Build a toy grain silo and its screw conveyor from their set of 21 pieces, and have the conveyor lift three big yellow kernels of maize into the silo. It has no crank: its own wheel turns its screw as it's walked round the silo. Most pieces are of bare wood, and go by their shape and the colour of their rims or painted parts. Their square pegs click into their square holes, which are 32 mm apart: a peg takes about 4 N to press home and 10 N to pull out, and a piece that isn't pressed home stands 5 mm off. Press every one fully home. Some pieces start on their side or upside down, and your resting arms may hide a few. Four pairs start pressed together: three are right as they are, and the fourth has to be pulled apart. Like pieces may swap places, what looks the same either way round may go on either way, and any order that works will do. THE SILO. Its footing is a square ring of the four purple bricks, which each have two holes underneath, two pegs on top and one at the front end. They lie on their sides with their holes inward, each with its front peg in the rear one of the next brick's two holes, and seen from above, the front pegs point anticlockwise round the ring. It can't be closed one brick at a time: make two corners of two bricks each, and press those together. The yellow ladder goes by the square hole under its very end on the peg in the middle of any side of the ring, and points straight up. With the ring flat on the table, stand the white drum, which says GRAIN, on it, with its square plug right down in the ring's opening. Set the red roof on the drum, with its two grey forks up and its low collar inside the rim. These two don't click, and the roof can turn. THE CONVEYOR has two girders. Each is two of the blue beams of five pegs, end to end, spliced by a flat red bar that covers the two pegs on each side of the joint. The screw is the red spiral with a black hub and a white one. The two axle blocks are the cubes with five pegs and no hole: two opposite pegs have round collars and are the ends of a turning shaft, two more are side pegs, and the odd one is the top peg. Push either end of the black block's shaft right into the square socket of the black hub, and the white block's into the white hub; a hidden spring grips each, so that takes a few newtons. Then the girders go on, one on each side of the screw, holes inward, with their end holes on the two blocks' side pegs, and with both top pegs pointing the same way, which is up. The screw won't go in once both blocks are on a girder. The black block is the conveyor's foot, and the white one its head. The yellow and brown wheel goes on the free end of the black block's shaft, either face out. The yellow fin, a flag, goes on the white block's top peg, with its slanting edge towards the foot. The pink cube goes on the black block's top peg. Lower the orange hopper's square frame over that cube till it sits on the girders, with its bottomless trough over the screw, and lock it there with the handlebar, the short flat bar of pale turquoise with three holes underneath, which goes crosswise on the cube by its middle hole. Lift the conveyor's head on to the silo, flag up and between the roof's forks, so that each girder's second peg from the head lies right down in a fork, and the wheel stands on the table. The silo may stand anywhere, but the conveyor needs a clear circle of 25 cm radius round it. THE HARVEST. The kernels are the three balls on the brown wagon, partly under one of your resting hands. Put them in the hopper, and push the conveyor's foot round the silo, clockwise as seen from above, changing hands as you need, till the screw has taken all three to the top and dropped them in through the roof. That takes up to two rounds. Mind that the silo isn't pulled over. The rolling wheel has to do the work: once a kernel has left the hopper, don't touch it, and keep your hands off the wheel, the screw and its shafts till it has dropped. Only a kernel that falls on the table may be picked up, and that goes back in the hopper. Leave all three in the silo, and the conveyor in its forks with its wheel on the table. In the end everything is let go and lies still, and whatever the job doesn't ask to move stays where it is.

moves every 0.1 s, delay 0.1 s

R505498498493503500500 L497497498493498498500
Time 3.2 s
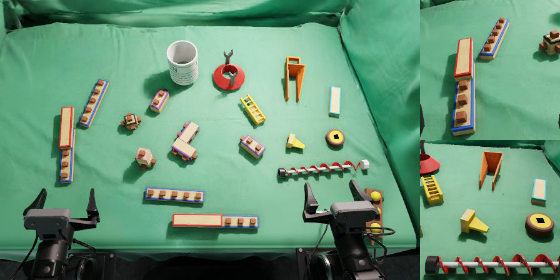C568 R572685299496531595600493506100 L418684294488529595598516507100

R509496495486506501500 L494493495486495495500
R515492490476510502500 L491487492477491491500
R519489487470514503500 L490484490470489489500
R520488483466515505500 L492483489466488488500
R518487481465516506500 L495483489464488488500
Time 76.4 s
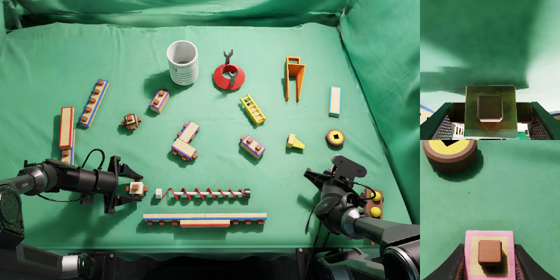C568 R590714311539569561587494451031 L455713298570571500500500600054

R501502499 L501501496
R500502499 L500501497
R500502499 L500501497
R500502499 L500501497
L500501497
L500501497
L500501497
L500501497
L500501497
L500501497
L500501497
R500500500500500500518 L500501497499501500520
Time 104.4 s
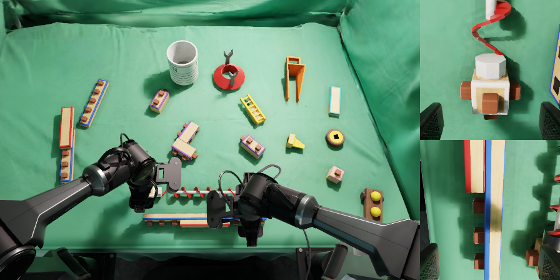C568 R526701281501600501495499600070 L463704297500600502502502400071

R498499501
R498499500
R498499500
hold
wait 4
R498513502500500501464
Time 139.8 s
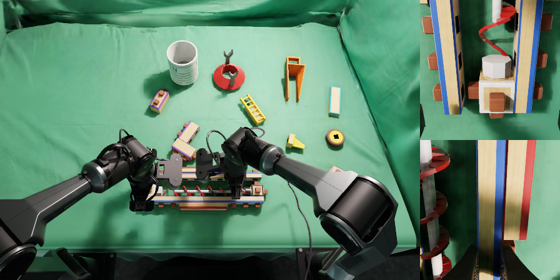C568 R519711309500600502496498600015 L464702298502600503502503400099

L497506497
L498505498
L499503499
hold
hold
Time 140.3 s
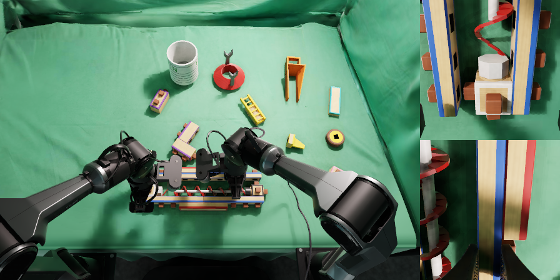C568 R519712309500600502495498600015 L463703298501600502502502400099

hold
R502501497
R503501495499501500490
R502501494
R502501492
R501501493
R499501493
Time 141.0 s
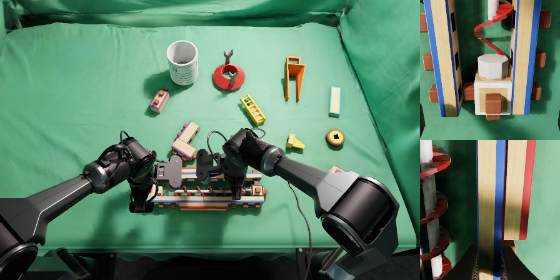C568 R519712308499600503495497600015 L463704298501600502502502400099

R500501493
R501501493
R502501492
R503501492
R504501492
R504501492
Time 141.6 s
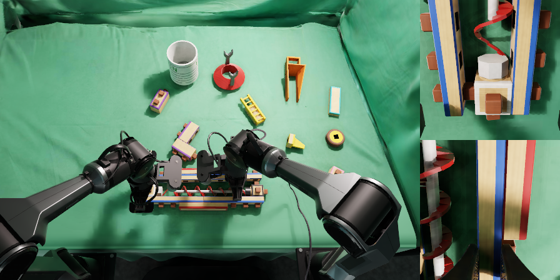C568 R519712308498600503494497600015 L463704298501600502502502400099

R502501491
R500501491
R500501491
R500501492
R500501494
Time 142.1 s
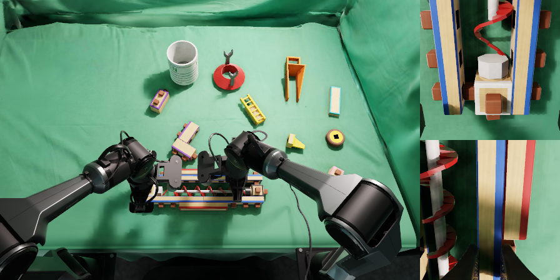C568 R519712307498600503496497600015 L463704298501600502502502400099

R500501495
R500501495
R500500495
R500500495
R500501495
R500501495
R500500495
R500501496
R500501497
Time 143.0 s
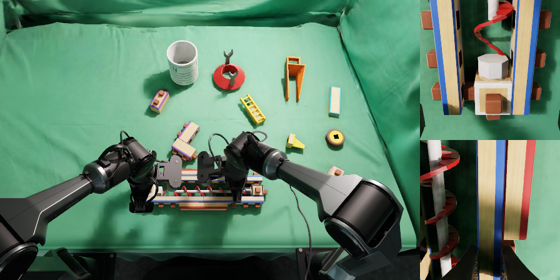C568 R519712307499600503497497600015 L463704298501600502502502400099

R501501498
R501500498
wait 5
R501500503
R501501505500499500490
R502501504
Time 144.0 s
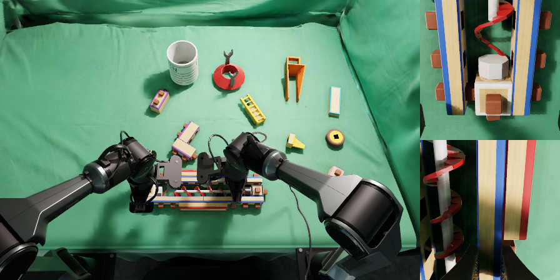C568 R519712306499600502497498600015 L463704298501600502502502400099

R503501503
R502501502
R501501502
R500501501
R499500501
R499500500
R498501499
R499501498
R501501497
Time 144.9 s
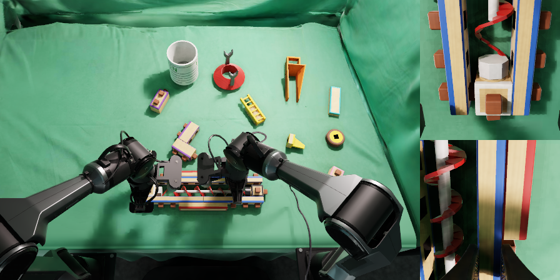C568 R519712306499600502496498600015 L463704298501600502502502400099

R501501498
R501501498
R501501500
R501501501
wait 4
R501501501500500501514
R501501501500500501508
R500500501501500500505
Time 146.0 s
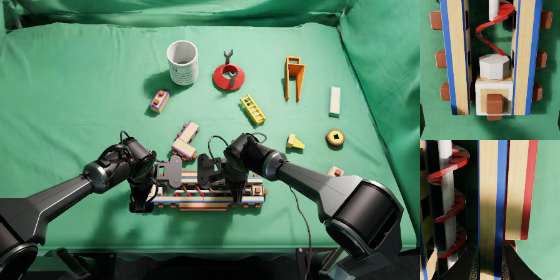C568 R519712305499600501495499600021 L463704298501600502502502400099

R499500503
R499500503
R500500503
R500486502 L499509500
R500472501 L499518500501501501500
R499465502 L499523500
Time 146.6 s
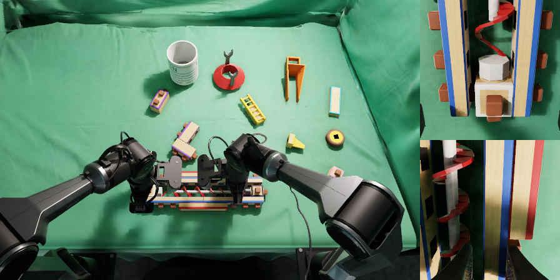C568 R520711304499600500495500600024 L463705297501600502501502400099

R498461504 L500523501
R497471505502500502500 L500520502
R497481506503500502500 L501517502
R496487506503500502500 L500510502
R496488506503500503500 L500505502
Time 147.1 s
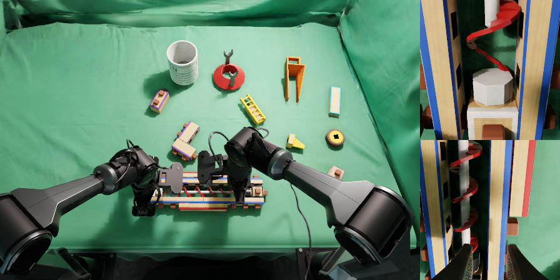C568 R520704303501600499496501600024 L463714297500600502500502400099

R496488506503500503500
R496488507503500502500
R497491506503500502500
R498494504
R500497502
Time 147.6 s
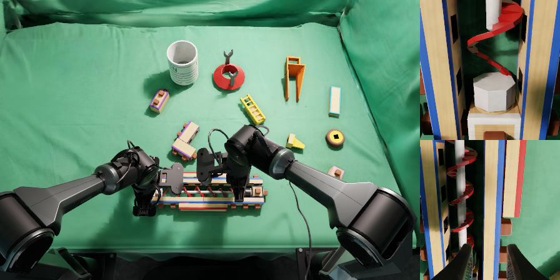C568 R519701304499600501496499600024 L463715297500600503500503400099

R500499502
hold
hold
hold
R496487506504500503540 L500500500500500500460
R492475512507500507540 L500500500500500500460
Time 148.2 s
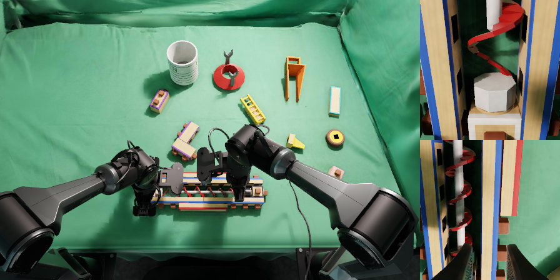C568 R519700305498600502496498600038 L463715298500600503500503400086

R492456519513500511540 L500500500500500500460
R494445521516500513540 L500500500500500500460
R514469504509499507529 L500500500500500500460
R533498485501499499511
R541528470492499492500
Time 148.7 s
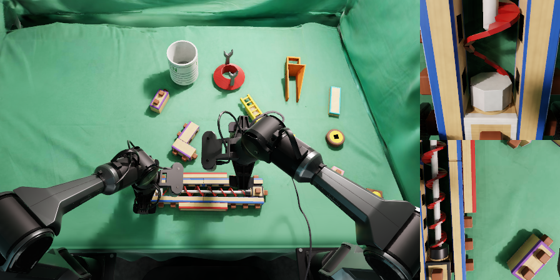C568 R519685311485597517498483599099 L463715298500600503500503400086

R540543464487499489500
R531544469488499490500
R524542476490499492500
R512534487494500496500
R505529495497500498500
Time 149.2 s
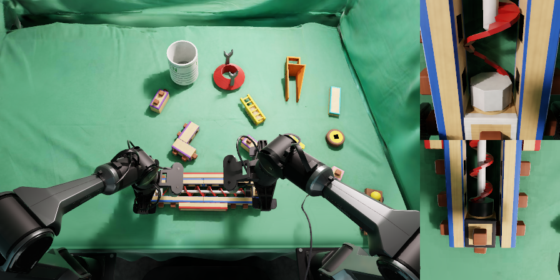C568 R534700299498600503497497600099 L463715298500600503500503400086

R501519498
R500512498
R500508498
R501507497
R501507497
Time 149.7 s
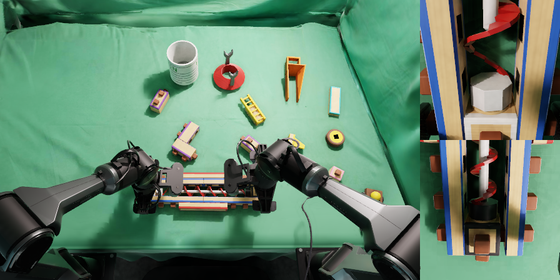C568 R534703299498600503497497600099 L463715298500600503500503400086

R501507497
R500505498
R500503498
hold
hold
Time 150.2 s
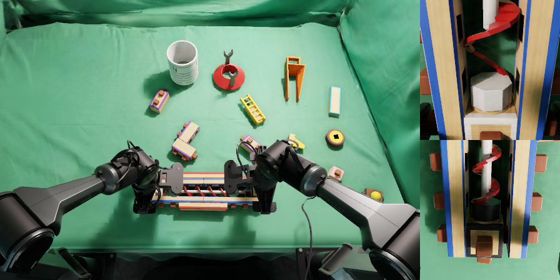C568 R535704299499600502496498600099 L463715298500600503500503400086

hold
hold
R500509499
R501519499500502500500
R501524499
R500524500
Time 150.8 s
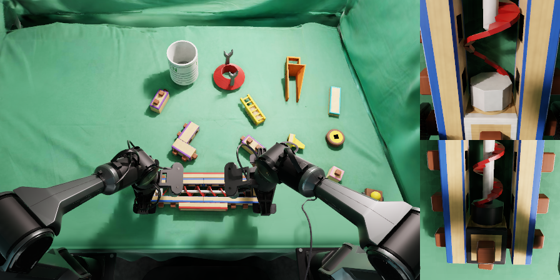C568 R535708298499600502496498600099 L463715298500600503500503400086

R499520501
R498517501
R499510501
R499504500
hold
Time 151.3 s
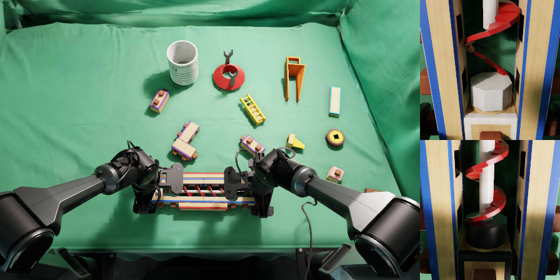C568 R535716298499600502497498600099 L463715298500600503500503400086

hold
hold
R499500499500501500460
R499500499500501500460
R499500500500501501460
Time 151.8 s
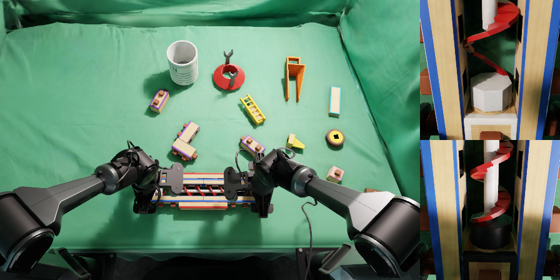C568 R535716298499600502497498600085 L463715298500600503500503400086

R500500500500501501460
R499500500500501500460
hold
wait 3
R500500500500501500515 L500500500500500500515
R500500500500501500515 L500500500500500500515
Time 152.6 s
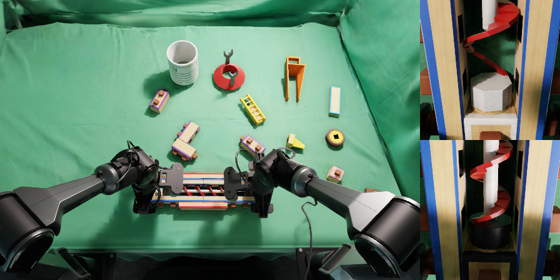C568 R535716298499600502497498600086 L463715298500600503500503400086

R500500500500501500512 L500500499500500500512
hold
hold
hold
R501485500 L500485500
R501469500 L500471500
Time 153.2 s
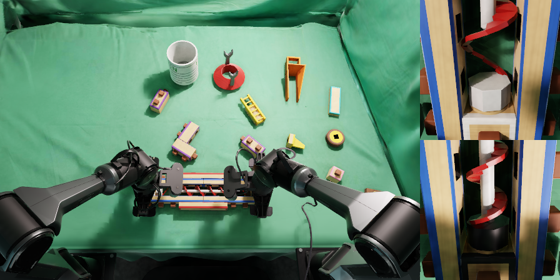C568 R535715298499600502500498600099 L463714297500600503500503400099

R500456514502510502500 L500465501
R500451528505521504500 L500465501
R505459539506533505500 L501477499
R509467543506539505500 L501487498
R514475543504542505500 L502493498
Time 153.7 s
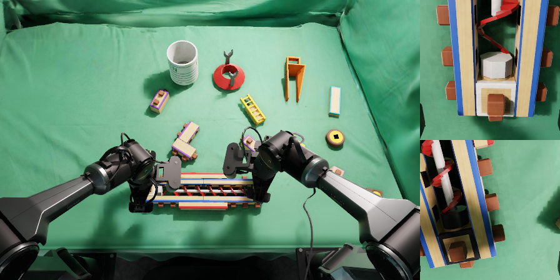C568 R534701307495600507523494597099 L462705298499600504502504400099

R518480542502543504500 L503494498
R523486539501543503500 L503494499
R526489536500543503500 L503494499
R529493532499542502500 L503495499
R531496530498542502500 L502497499
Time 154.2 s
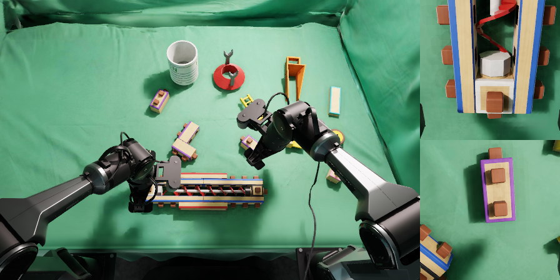C568 R540695322495599512575496566099 L462704298500600503501503400099

R534500525497542501500 L501498499
R536503523496543501500
R537506518495542501500
R537508515494540500500
R532508510494533499500
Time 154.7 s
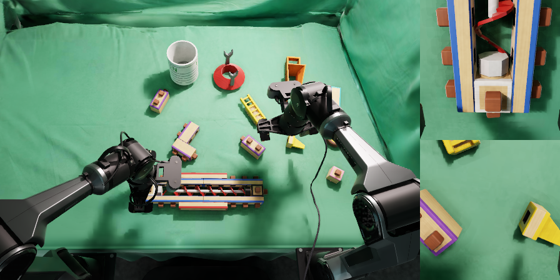C568 R551698332499600508599500511099 L463703298500600503501503400099

R528507507495528499500
R521505504496520499500
R516503502497514499500
R510500502499507498500
R507498502500503498500
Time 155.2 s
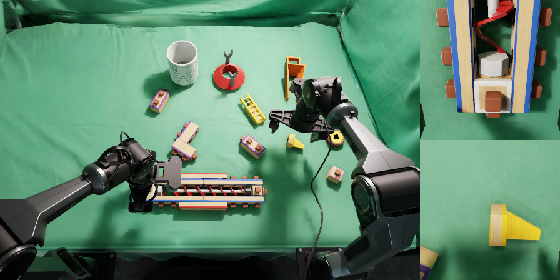C568 R558702333500600501598500479099 L463703298500600503501503400099

R505497502
R505497502
R505497502
R505497502
R504497501
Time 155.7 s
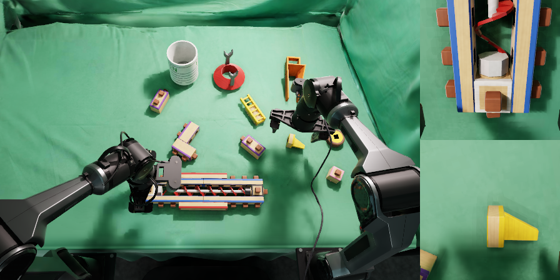C568 R559702334501600502597499477099 L463703298500600503501503400099

R503498500
R502499500
hold
hold
hold
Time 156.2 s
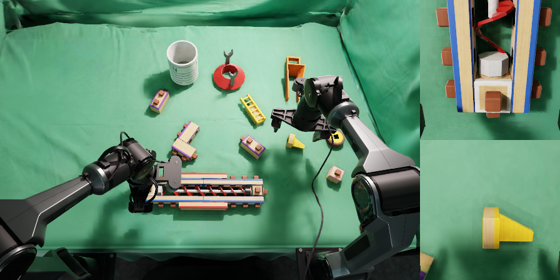C568 R560701334502600502597498477099 L463703298500600503501503400099

hold
R501513500500500500460
R502527499500500500460
R502533498499500500460
R501534500500500500470
R500522501500500500483
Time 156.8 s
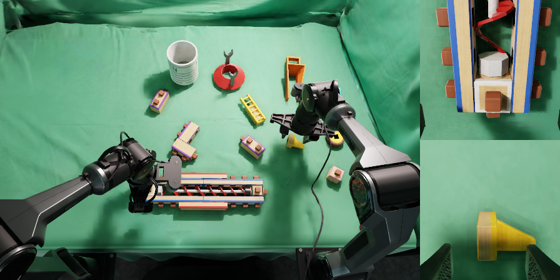C568 R561708333502600500597498476045 L463703298500600503501503400099

R500512501501500500495
R500505500
R500504499
R500504499
R500503499
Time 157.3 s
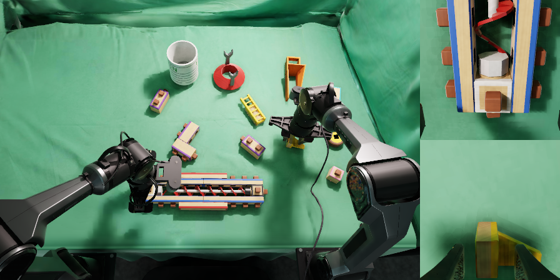C568 R561711334503600500597498476035 L463703298500600503501503400099

R500502499
hold
hold
hold
hold
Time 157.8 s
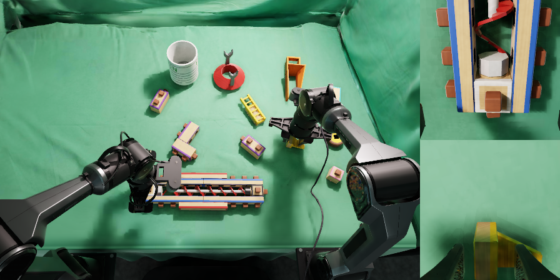C568 R561712333502600501597498476035 L463703298500600503501503400099

R499500500500500500466 L500500500500500500460
R499500500500500500466 L500500500500500500460
R500500500500500500482 L500501500500500500464
R499500500500500500486 L500501500500500500483
R499500500500500500486 L500500500500500500494
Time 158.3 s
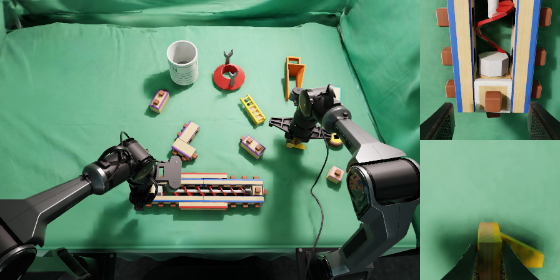C568 R561712333502600501597498476015 L463703298500600503501503400049

R500500500500500500486
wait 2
R499485500 L504493513506498497500
R499469500 L507486525512496494500
R481462504502511508490 L511475544522494489500
R465462505502521516490 L513466559529492486500
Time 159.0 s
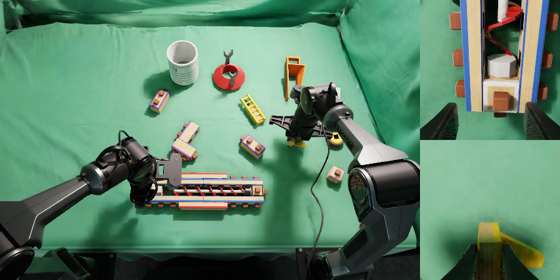C568 R560708334502600502597498475015 L464701301503600509502509400048

R451471505501530523490 L514458566533491484500
R443478504498533526490 L514452568534491482500
R443480504496534526490 L513446564534492481500
R444479505494533526490 L513442560535494479500
R446478505492533526490 L515440552534497478500
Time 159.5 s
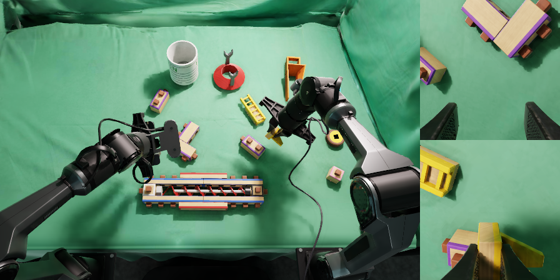C568 R539698334473596502572522434015 L470681329521580556520552417048

R447477506491533527490 L517439546533501476500
R449477505488533526490 L524453527528509475500
R451477504486532526490 L530468510523516475500
R455479502483531525490 L532501486509521479500
R457481501481530524490 L532525470499524483500
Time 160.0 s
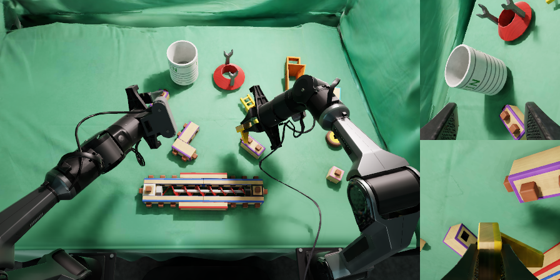C568 R520691336448586505531524408015 L477664340545547576532571438048

R461483500479529524490 L526538468492521489500
R463485500477529523490 L522541471489517494500
R466487500475528523490 L517532487491509497500
R468489501473527522490 L515523499494504498500
R471492502472527521490 L510513503497501499500
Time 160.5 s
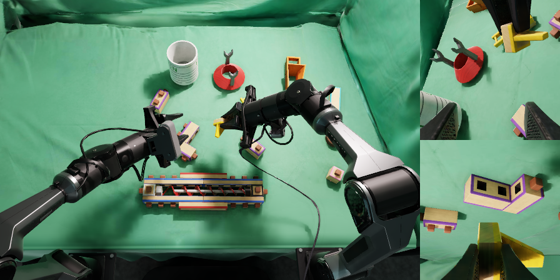C568 R505684336429570507487497401015 L487676331565545561524564427048

R473494503471526521490 L506505503
R476496503472524519490 L505499501
R479497503472522518490 L504499500
R484499503477518514490 L504500500
R487500503481515512490 L503500500
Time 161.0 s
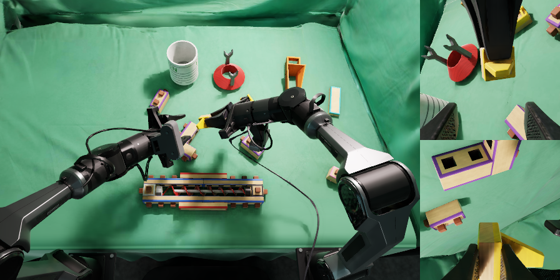C568 R496683338417555511459453422015 L488678332565546560525562426048

R491500502486510508490 L503500500
R493501501490507506490 L502499500
R495500500493504505490
R496499500496503504490
R496499500497502503490
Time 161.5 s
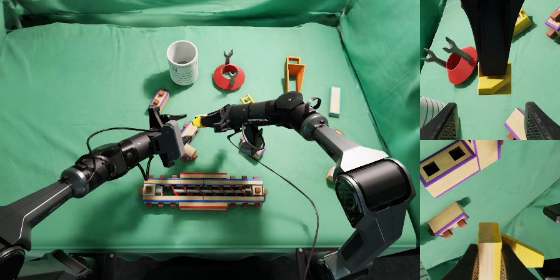C568 R494683339416552513455443432015 L489678332566545560525562426048

R497499500498501502490
R497498500
R497498500498500502490
R497498500
R497498500
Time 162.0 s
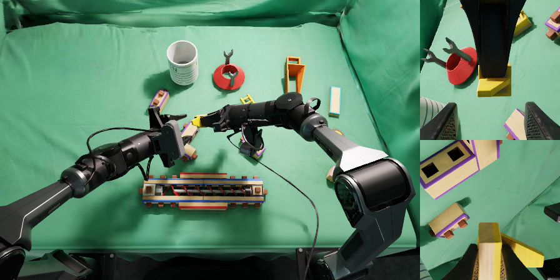C568 R494684339415552513454441433015 L489678332566545560525562426048

R498497500
R498497499
R499497500
R499498500
hold
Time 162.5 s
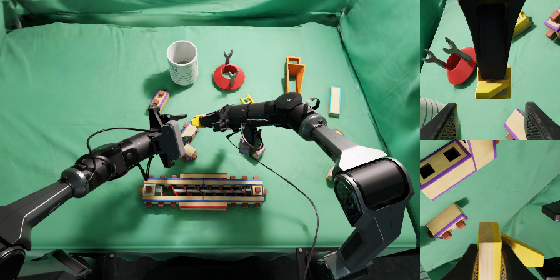C568 R493683339415551512455440434015 L489678332566545560525562426048

hold
hold
L510507506501502496500
L520513514502503493500
L524514517503502495500
L521510517502500497500
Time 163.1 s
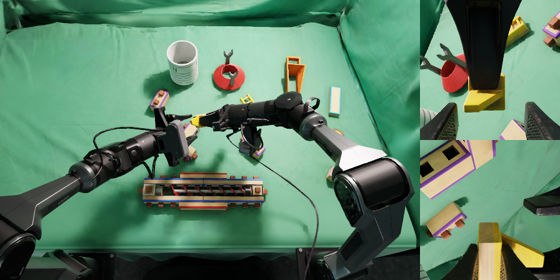C568 R493683339415551512455440434015 L493681334569543558525561425048

L512504511
L508500503
L504499499
L503499498
L503499499
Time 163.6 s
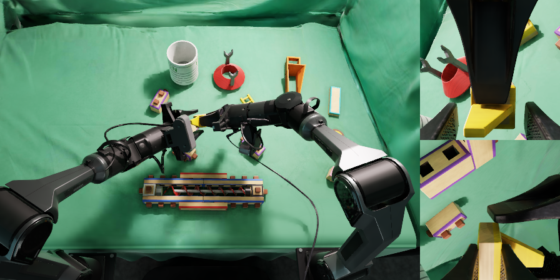C568 R493683339415551512455440434015 L496684338569541559527561426048

L503499498
L503499499
L502499499
hold
hold
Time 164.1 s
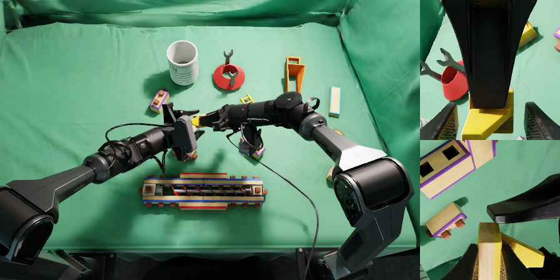C568 R493683339415551512455440434015 L497683338570541559527562426048

hold
L500500500500500500460
L500500500500500500460
L500500500500500500468
L500500500500500500470
L500500500500500500471
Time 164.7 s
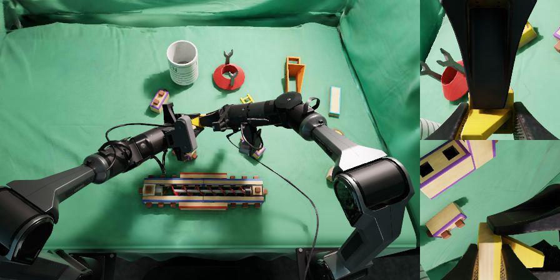C568 R493683339415551512455440434015 L497683338570541559527562426031

L500500500500500500471
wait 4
R500500500500500500540
R500500500500500500540
R500500500500500500540
R500500500500500500540
R500500500500500500532
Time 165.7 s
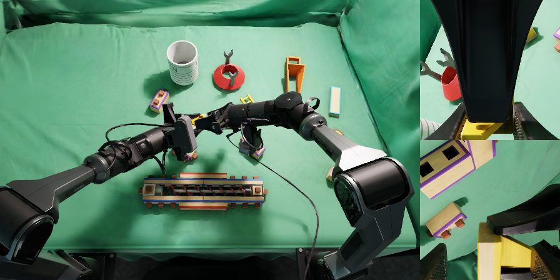C568 R493683339415551512455440434067 L497683338570541559527562426031

R500500500500500500516
hold
hold
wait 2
R513493497
R526486494
